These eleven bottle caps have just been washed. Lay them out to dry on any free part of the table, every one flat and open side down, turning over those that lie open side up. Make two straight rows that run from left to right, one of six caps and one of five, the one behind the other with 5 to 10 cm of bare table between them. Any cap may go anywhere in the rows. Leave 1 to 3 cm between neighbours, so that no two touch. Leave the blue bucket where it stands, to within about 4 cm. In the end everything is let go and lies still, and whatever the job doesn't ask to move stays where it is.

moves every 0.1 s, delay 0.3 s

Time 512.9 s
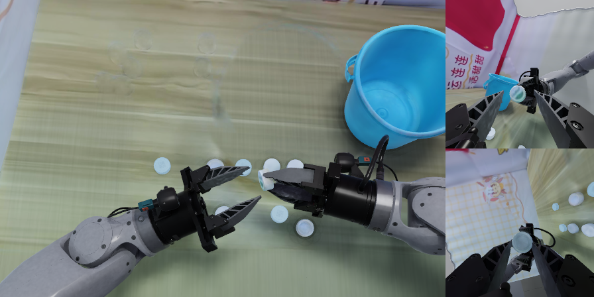C574 R515669286403508524501596473031e620615228 L514669285590476537527465410054e405646215

hold
hold
hold
L500499500500500500460
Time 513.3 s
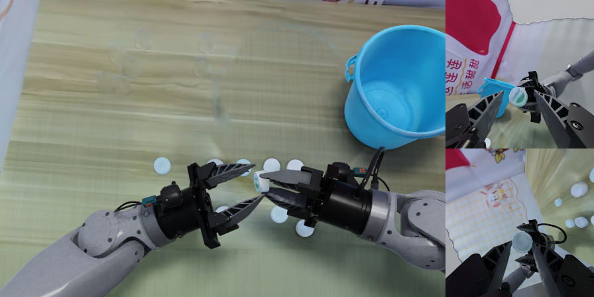C574 R514668286404505528494593464031e620616226 L515668286589470533523467409054e408650216

R500500499 L501499500500500500460
L501499500500500500460
L501499499500500500469
R500501500500500500524 L501499499500500500469
R500501500500500500524 L501499499500500500469
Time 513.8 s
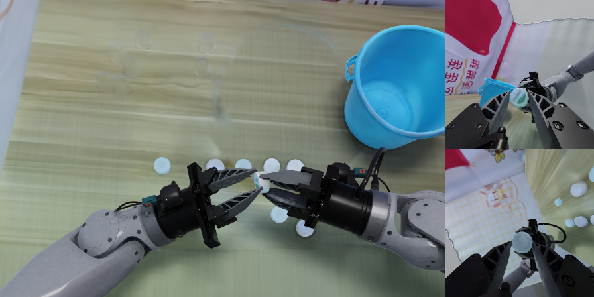C574 R514668285404505528494593464031e620615226 L515668286589470534523466409031e408650216

R506506500503498495520 L496506500499500505490
R512511500506497490500 L490513502498499510490
R516515501509496486500 L487519506497499513490
R516517500510496484500 L488522509496499515490
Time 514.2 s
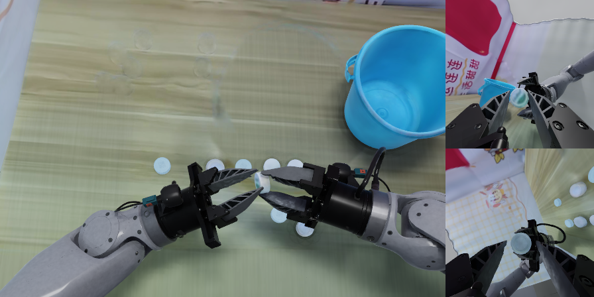C574 R514669285404506527496593464053e620615226 L515668286589471534524466409031e408649216

R514517499510496484500 L488521512497499515490
R512517496510495484500 L488519513497499515490
R511517495510495484500 L488520514497499515490
R510517494510495484500 L487519514497499515490
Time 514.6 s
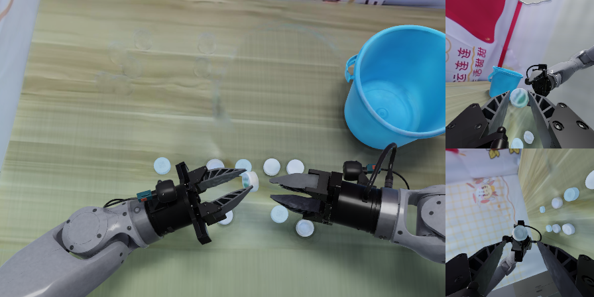C574 R520676284405523523517596476054e621612225 L511676288593490536531466411031e403644217

R509517492509495484500 L486519514497499515490
R508517492509496484500 L485518513497499515490
R508517491510495484500 L484518513497499516490
R508517490509495484500 L483517512497500515490
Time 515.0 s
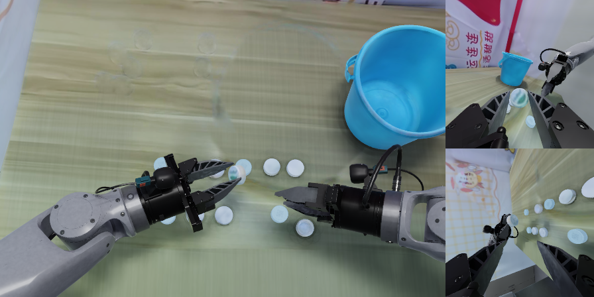C574 R524684281411542521541591491054e622608223 L506685293592513537539469414031e399640219

R509518490509495484500 L483517512497500515490
R509517490509495485500 L482518511497499516490
R509516491509495485500 L484516509498499515490
R509516491509495484500 L485515508497499515490
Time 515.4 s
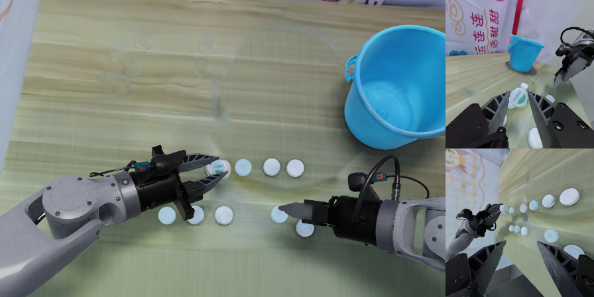C574 R529693278424561522564576509054e623606222 L499695299585538536547474416031e397637223

R508514493508495484500 L486514507497499515490
R507512494508495485500 L487512507497499515490
R507510496509495485500 L488512505497499515490
R506510495509495485500 L490511505497500514490
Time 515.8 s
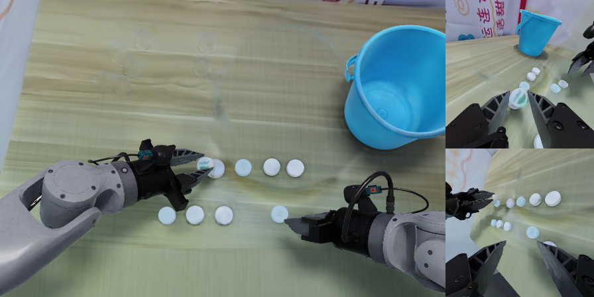C574 R534701275439575526579556523054e623605221 L492702302574557535554481418031e396635226

R504510496509495485500 L492511503497500514490
R502509497508495486500 L494509504498499514490
R499505497504496492500 L498504502499500508490
R498504497504496493500 L500503502499500507490
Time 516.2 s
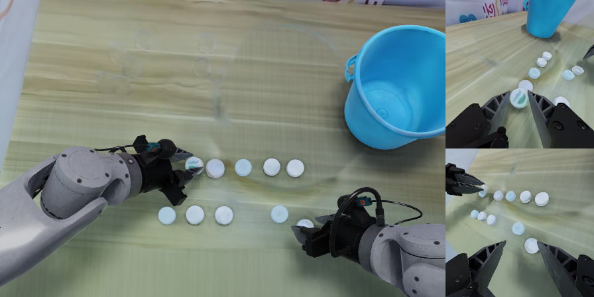C574 R538705274457583534588532535054e623606221 L487708303559574532558489419031e397636229

R501505500505497491500 L497507501498500509490
R499505497504497492500 L499505502498500508490
R498503498503497495500e498510497 L499503502499500505490
R498503498502498496500e498511497 L499503502499500505490
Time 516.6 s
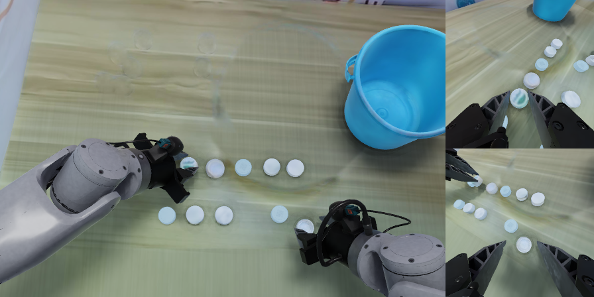C574 R540707274466586538590518541054e622609222 L485711303549582530560494420031e399637232

R499505497503498495500 L498505501499499506490
R498505497503497494500 L500504502499499506490
R498504498503498494500 L500505500499500506490e504499512
R496502499502499497500 L500502501500500503490e501497510
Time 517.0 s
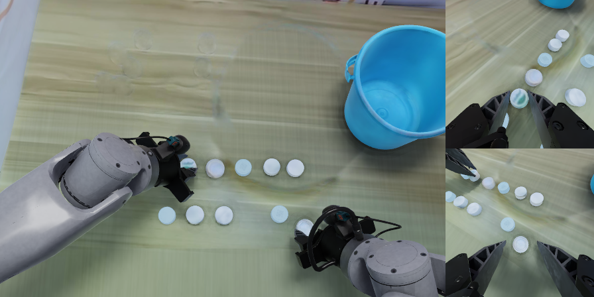C574 R540709274473586542590507544054e621613222 L485713304542586528560497420031e402639235

R496501498
R498500499 L498500501
hold
hold
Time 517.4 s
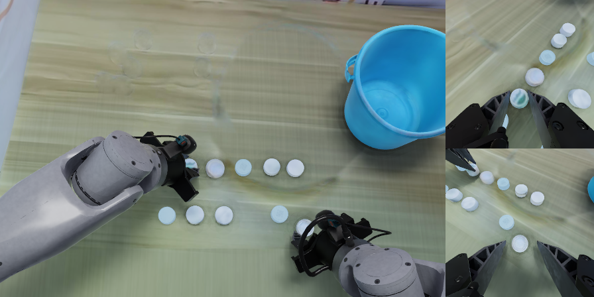C574 R540710274477587545589499546054e620617223 L485714304537589527561499420031e403640237

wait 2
R500508499 L498502501
R501516498 L497504502
R501515498 L498503502500500501524
R500511499 L499502501500500501524
R500505501500500501460 L501498500500500500520e496492507
R500502501500500500460 L501495500e495489508
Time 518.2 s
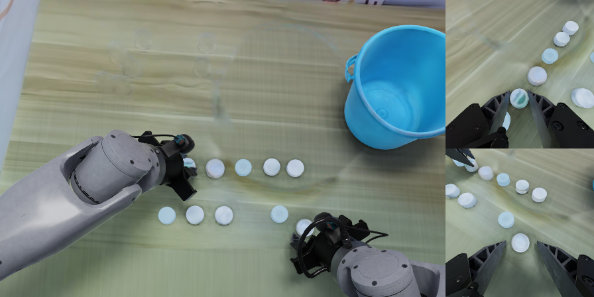C574 R540714273477587545589499546054e620618223 L484715304536589527561500421032e403639238

R501500501500500500460 L504486501502501496500
R501500501500500500470 L509480500503501491500
R498490501497501505470 L513480498503501488500
R495480502494503510470 L516482497504501487500
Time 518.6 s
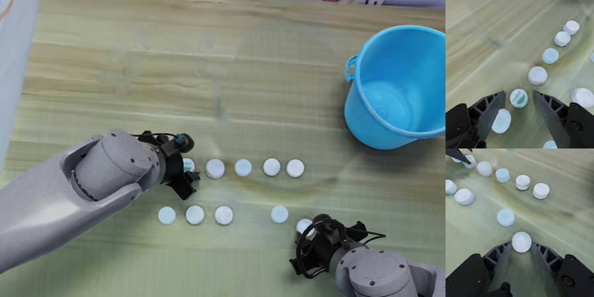C574 R540716273477587544589500546031e619619223 L484714304537589527561499421053e402637239

R494474508494505513490 L517484495504501486500
R492475509493506515490 L518485494503501486500
R491476511493506515490 L517486493503501487500
R491477514493505515490 L518485493503501486500
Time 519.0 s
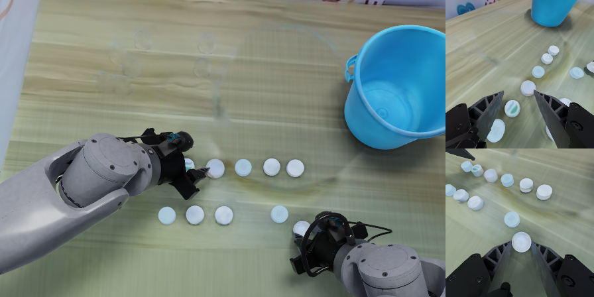C574 R538711272468587538589513544031e621615223 L490705304552579532559493420053e398634236

R491477515493505515490 L518485492503501486500
R493478516492506515490 L517485492503501486500
R493478517492506515490 L517484491503501486500
R494478518493505515490 L515484491503501487500
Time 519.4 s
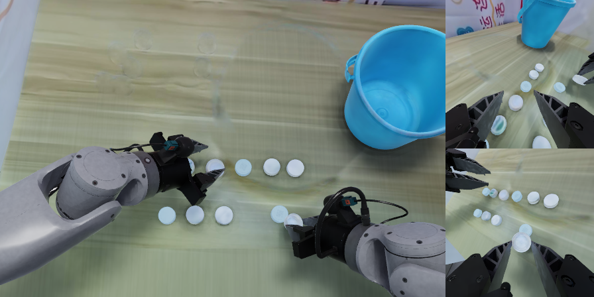C574 R532702275451582530586539534031e622609222 L498699302567565535556486418053e397633233

R494479517493505515490 L514483490503501487500
R495479517492506515490 L513482490503501486500
R495479517492506515490 L511481489503502486500
R494478517492505515490 L509482489503501486500
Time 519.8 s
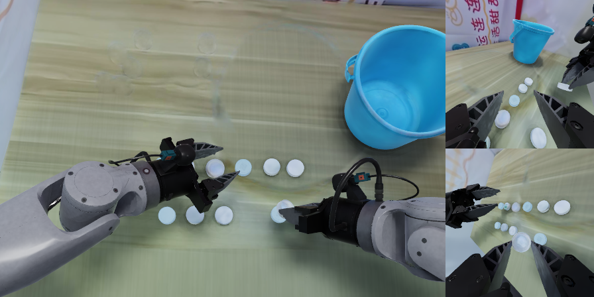C574 R527692280433570524574564519031e623607222 L505691299580546537551479417053e396634229

R493479515492505516490 L507482490503501486500
R493480515492505516490 L505483490503501487500
R493483512491505516490 L504484493503501487500
R492484511492506516490 L503485492503501486500
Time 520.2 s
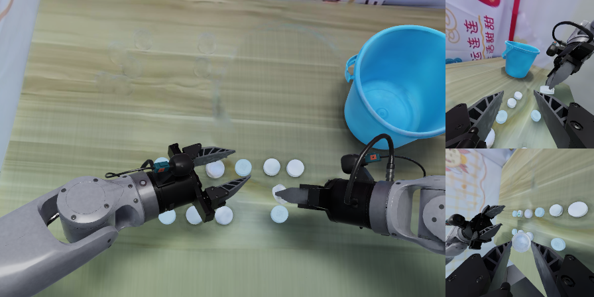C574 R524684284421558521560580506031e622607223 L509683295588529537545474415053e396634227

R492486508492506516490e497513499 L503486494503500486500
R492487506491505516490e497514499 L503487495503501486500
R492490503490505516490 L504488496503501486500
R492490503490505516490 L505489498503500487500
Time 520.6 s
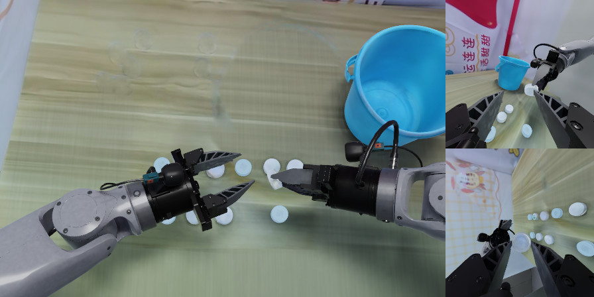C574 R521676289411540521539591491031e622610224 L511676292593509537538470412053e396636224

R492491502490505516490 L506490498503501486500
R492493501491505516490 L507490499503501486500
R492494499491505515490 L507493501503500487500
R492495498492504514490 L508494500503500488500
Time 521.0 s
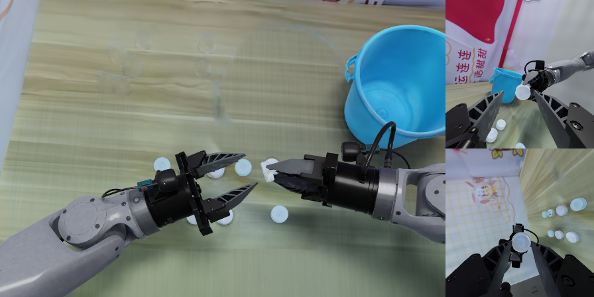C574 R517671290405522523516596476031e620615224 L512671291593488536530467410053e400641223

R495497499496502508490 L505498500501500494500
R498501500 L503500500
hold
hold
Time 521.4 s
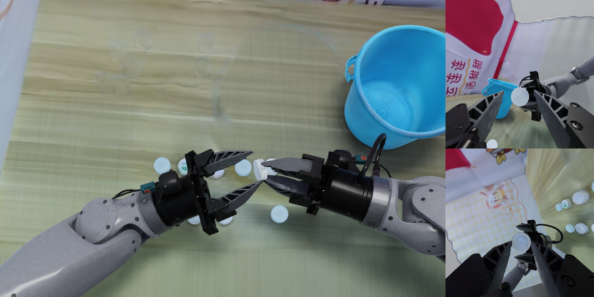C574 R514668290404504528494593465031e619620224 L515667291589471534524466409053e406647224

hold
R501499502 L500499499501500499460
L501499499501500499460
L500500499500500500460
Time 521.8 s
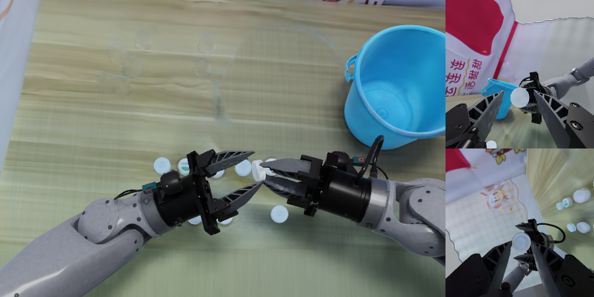C574 R514668290404504528494593465031e619621225 L515668291589471534524466409053e407647224

L500500500500500500469
R500500501500500499524 L500500500500500500469
R501500501500500499524 L500500500500500500469
R507504502500505500520 L498508498499500506490
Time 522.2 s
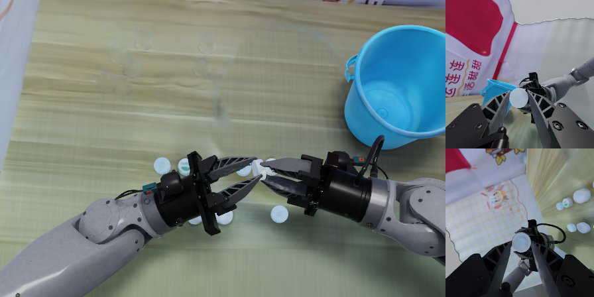C574 R514668290404504528494593464031e619621224 L515667291589470534524467409031e407648224

R514509504500510500500 L495515497497500511490
R523516503499512499500 L498519495496500514490
R529520504499513499500 L503521494496499515490
R524518504499510499500 L504515494498500510490
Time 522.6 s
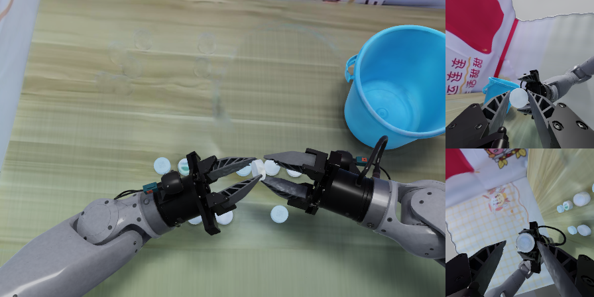C574 R516669292406504533492593465054e619620224 L515670291591476535526467409031e406646224

R526516503499511499500 L506517493497500511490
R532513506500514500500 L508523494496499516490
R522512502499509499500 L506512495498500510490
R521509501499509499500 L504512495498500510490
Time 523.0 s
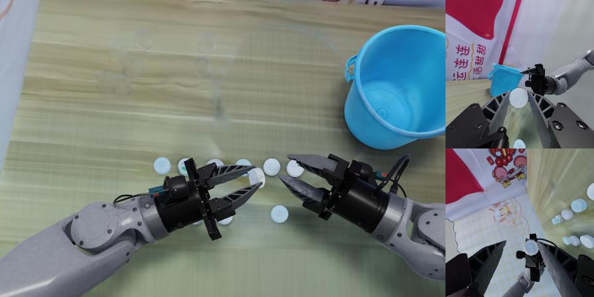C574 R526674294412504548486593467054e620618221 L516678289593495537533467412031e402643223

R528505504499513500500 L505522494496500515490
R531505501499514499500 L506523491496500517490
R529502499499513499500 L504523491497500517490
R516501497499507500500 L502521490496500516490
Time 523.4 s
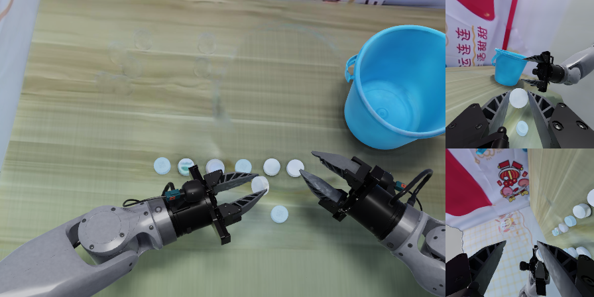C574 R536677296422504562481593470054e621616219 L518686288591515538541470414031e401642223

R505501497 L501520491496499517490
L500517492496499517490
L500515493496500516490
L500514494496500516490
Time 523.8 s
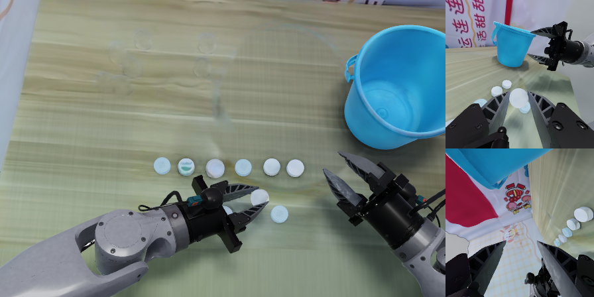C574 R545678297431505572477593472054e622613217 L518697284583541537549476416031e401642225

L500513495496499516490
L500511495496499516490
L501509496496500515490
L503503498498500509490
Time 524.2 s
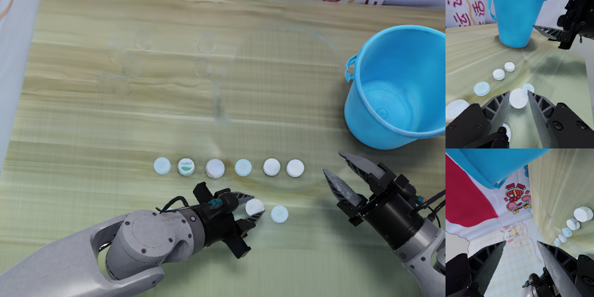C574 R545678297431505572477593472054e622613217 L516706282569564535556484418031e404644227

L503503500499500508490
L500506499498500510490
L502504500498499508490
L502502501498499505490
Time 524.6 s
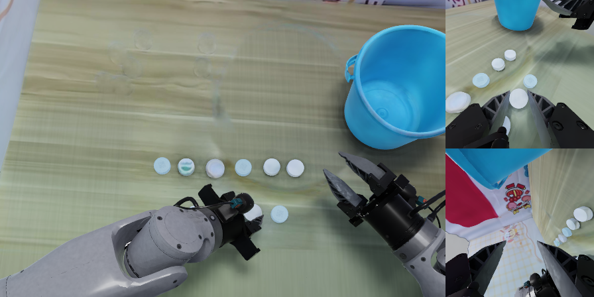C574 R545678297431505572477593472054e622612217 L516710280554578532559492419031e410649229

L501503500498500505490e507502512
L500505500498499506490e508501515
L501505501499500507490
L501504500499500507490
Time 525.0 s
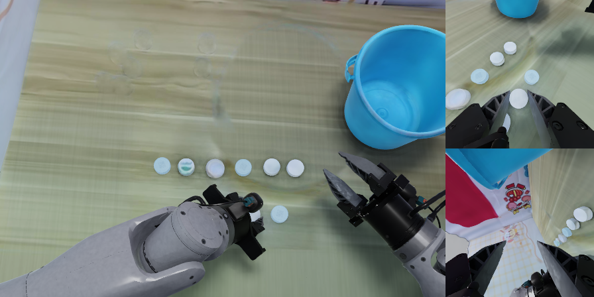C574 R545678297431505572477593472054e622612217 L515712280545585529560496420031e415653231

L502502500499500503490
L502500501e501499506
hold
hold
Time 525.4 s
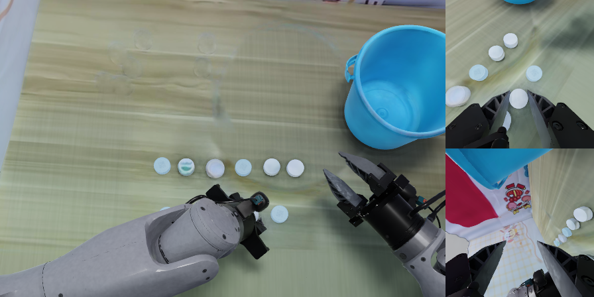C574 R545678297431505572477593472054e622612217 L515714280536589528561500421031e419654235

hold
hold
L501502501
L501504502
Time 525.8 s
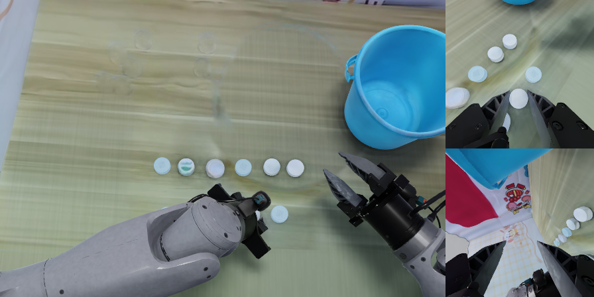C574 R545678297431505572477593472054e622612217 L515714280537589527561499420031e419654236

L501503501500500500524
L501501500500500500524e497492515
L502497500500500500521e496490519
L498495503
L499484503
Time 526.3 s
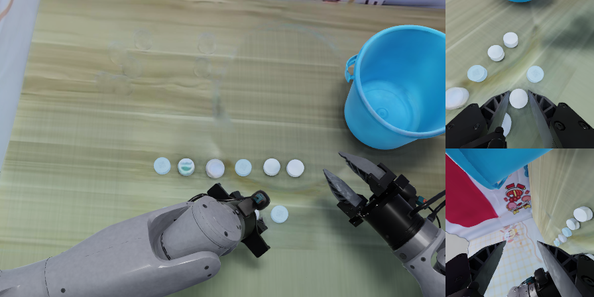C574 R545678297431505572477593472054e622612217 L516715280537589527561499421041e419653237

L498475503
L494466513e490484517
L488464519e485477523
L482467528503500501500
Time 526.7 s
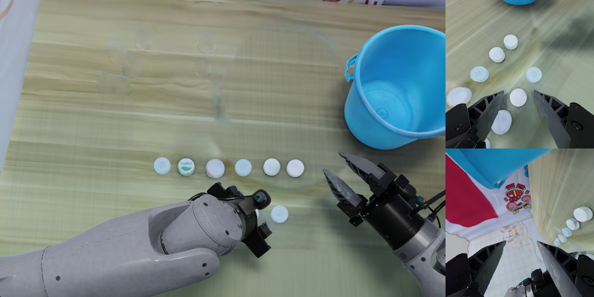C574 R545678297431505572477593472054e622612217 L515710281536589527561500421054e416649242

L482473527
L490485517
L496494508e495491506
Le498496503
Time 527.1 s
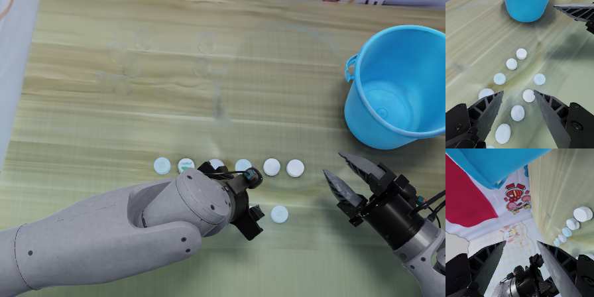C574 R545678297431505572477593472054e622612217 L509698288536590527561499421054e413643248

hold
hold
hold
hold
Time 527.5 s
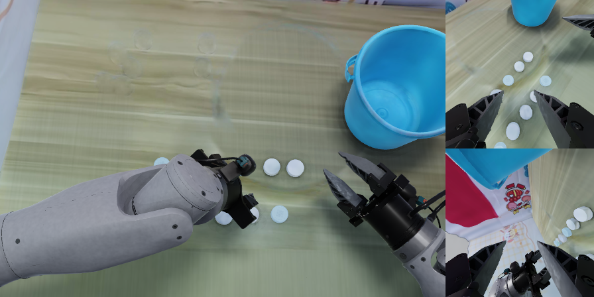C574 R545678297431505572477593472054e622612217 L508697290535589528561501421054e411640250

hold
hold
hold
hold
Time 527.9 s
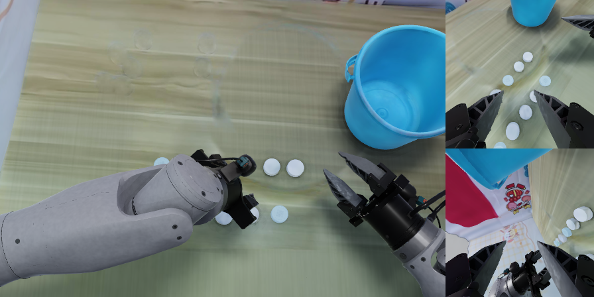C574 R545678297431505572477593472054e622612217 L508696290536589528561500421054e411640250

hold
hold
hold
hold
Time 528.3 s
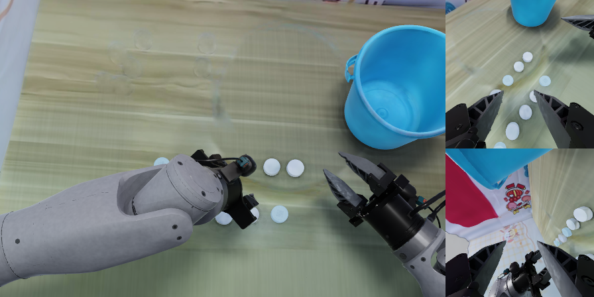C574 R545678297431505572477593472054e622612217 L508696290536589528561500421054e411640250

hold
hold
hold
hold
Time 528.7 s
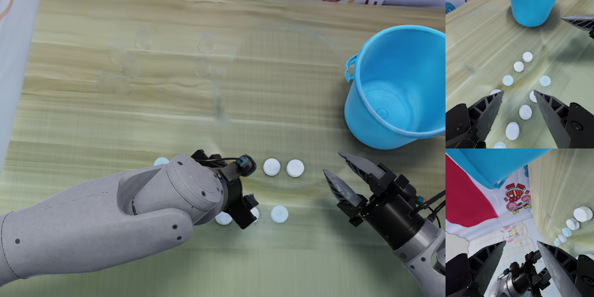C574 R545678297431505572477593472054e622612217 L508696290536589528561500421054e411640250

done
